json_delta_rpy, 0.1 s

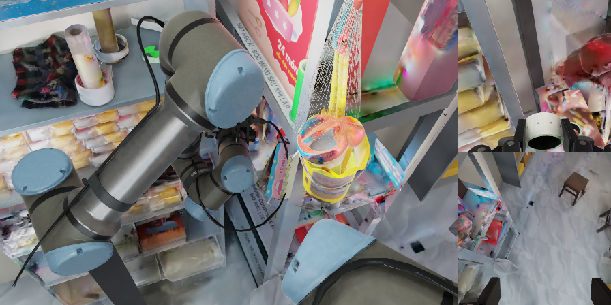R 371 -370 657, 46 0 -89, -1 -100 0, 88. L 490 300 226, 54 71 -45, 74 -66 -14, 37. Camera -20 -288 1197, 37 43 -82, 75 -66 0

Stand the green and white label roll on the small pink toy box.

{"left": {"position": {"x": 17.5, "y": 4.9, "z": -11.5}, "rotation": {"roll": -0.1, "pitch": 0.9, "yaw": -0.6}, "grip": 0.00}}
